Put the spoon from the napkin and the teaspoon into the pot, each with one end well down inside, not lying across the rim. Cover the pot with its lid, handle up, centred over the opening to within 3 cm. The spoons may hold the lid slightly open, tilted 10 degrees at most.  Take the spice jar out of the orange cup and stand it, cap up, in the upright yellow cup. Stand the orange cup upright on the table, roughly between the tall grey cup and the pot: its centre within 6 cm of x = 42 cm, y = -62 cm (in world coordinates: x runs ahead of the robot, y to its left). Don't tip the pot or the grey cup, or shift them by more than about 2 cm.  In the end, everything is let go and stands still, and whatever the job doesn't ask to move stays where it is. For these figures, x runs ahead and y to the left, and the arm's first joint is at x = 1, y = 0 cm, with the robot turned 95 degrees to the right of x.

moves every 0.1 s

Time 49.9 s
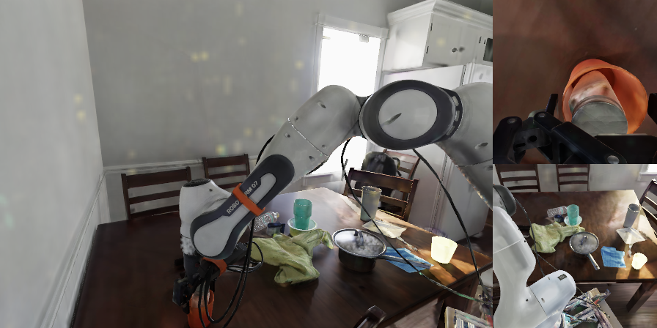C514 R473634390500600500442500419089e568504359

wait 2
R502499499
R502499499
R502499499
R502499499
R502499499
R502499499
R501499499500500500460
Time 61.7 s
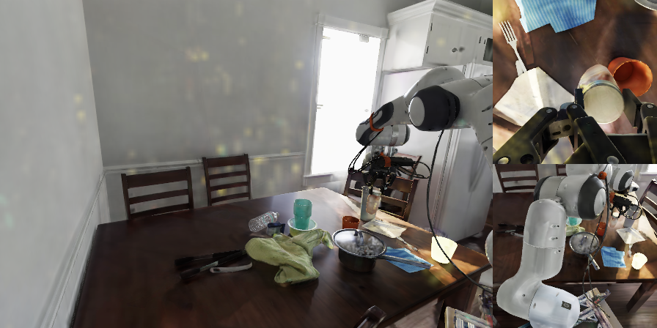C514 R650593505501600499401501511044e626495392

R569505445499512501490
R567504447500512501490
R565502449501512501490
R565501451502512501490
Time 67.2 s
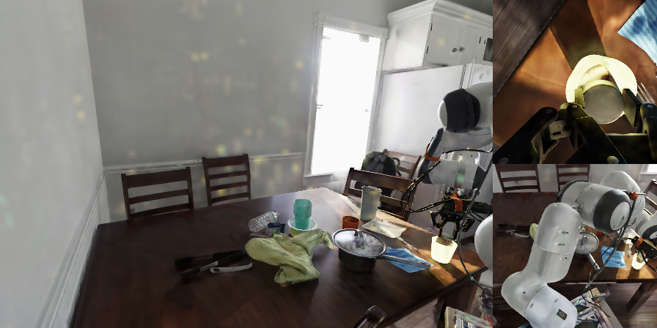C514 R704625472500600499409500542044e644496391

R499500498
R499500498
R499500498500500501540
R499500498500500501540
R499499499500500500540
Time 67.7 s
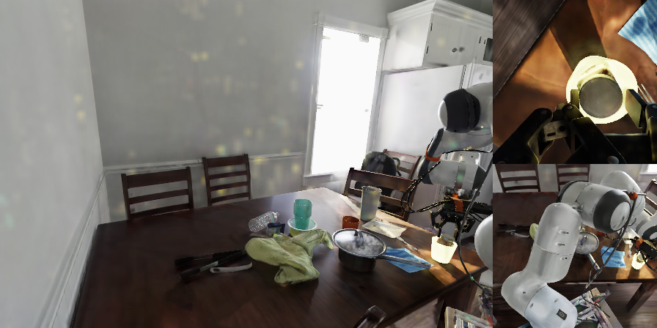C514 R704625472500600499409500542055e644496391

R499499499500500500537
R499487499500500500529
R499475499500500500520
R492461499500500500512
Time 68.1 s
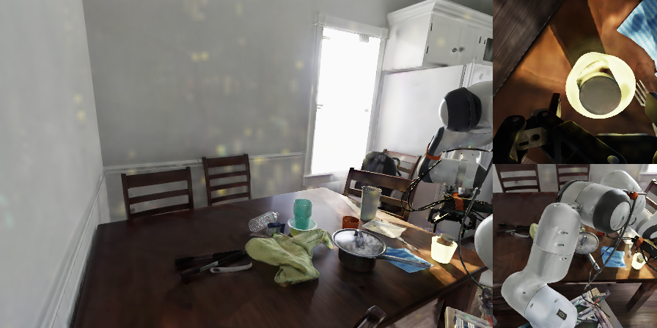C514 R704622473500600501409500542087e644495390

R486452498
R473452496
R464456496497501500500
R464467494497502499500
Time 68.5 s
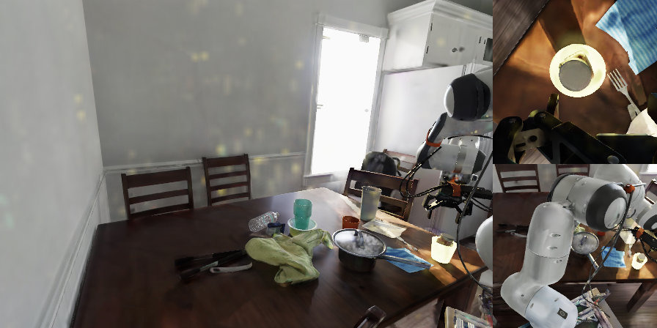C514 R698609476499600503408498540088e641489384

R470477492496503499500
R482488489496503499500
R493494488496503498500
R500498488496503498500
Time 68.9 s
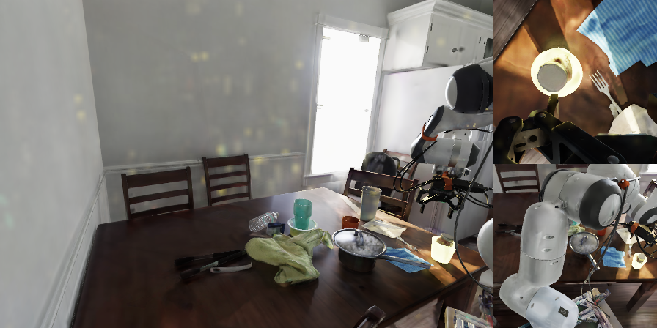C514 R691605476498600503408497539088e638486381

R502499489496503498500
R502498491496503498500
R501498492496503498500
R499497494497502499500
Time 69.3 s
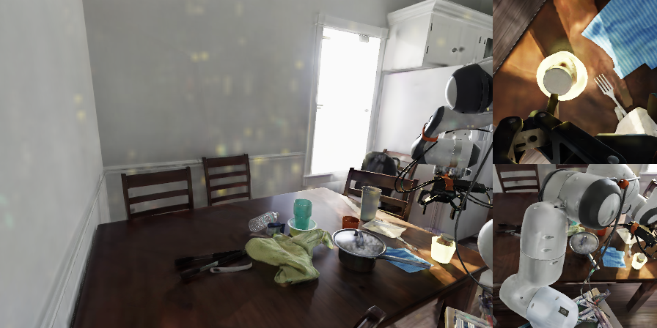C514 R692605474500600501409499541088e638486381

R498498496
R499498498
hold
hold
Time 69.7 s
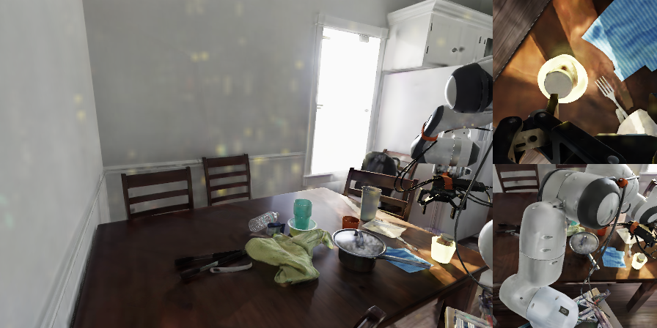C514 R691604473500600500409500542088e637486380

hold
hold
hold
hold
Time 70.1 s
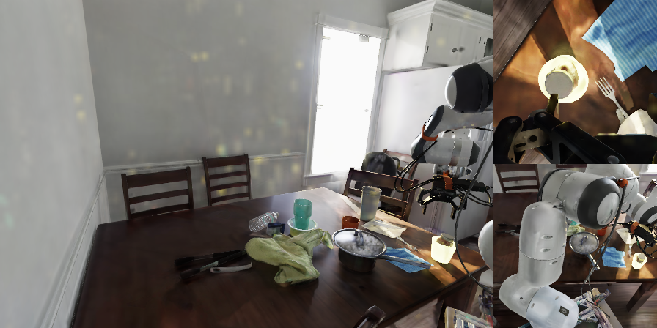C514 R692604473500600500409500542088e637486380

hold
hold
hold
hold
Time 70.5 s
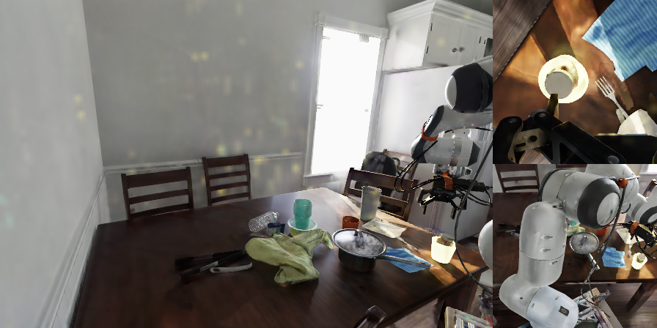C514 R692604473500600500409500542088e637486380

hold
hold
hold
hold
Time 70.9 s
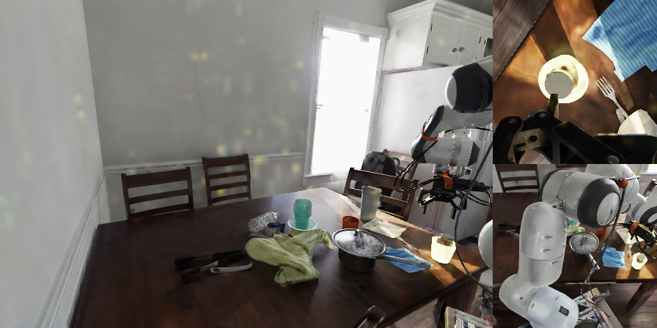C514 R692604473500600500409500542088e637486380

done
